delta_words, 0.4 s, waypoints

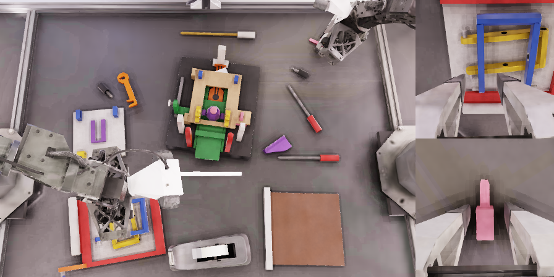R 293 784 484, -33 92 20, 52 0 86, 30. L -155 696 98, -5 100 2, 16 3 -99, 27. Camera 798, 1 96 30, 100 -1 0

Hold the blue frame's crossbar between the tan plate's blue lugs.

R right 2 near 3 tipaway 0 close 29 L right 0 tipright 1 close 1
